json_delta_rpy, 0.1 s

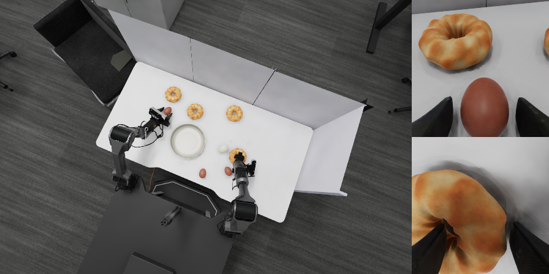R 330 -219 24, 32 8 -94, -91 -23 -33, 54. L 441 287 25, 85 -18 -50, -21 -98 0, 54. Camera 143 -98 1387, 18 8 -98, 40 -92 0

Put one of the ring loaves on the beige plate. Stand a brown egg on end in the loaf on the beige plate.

{"right": {"position": {"x": -0.4, "y": 0.2, "z": -0.1}, "rotation": {"roll": -0.2, "pitch": 0.1, "yaw": -0.1}, "grip": 0.45}, "left": {"position": {"x": 0.0, "y": 0.3, "z": -0.4}, "grip": 0.45}}
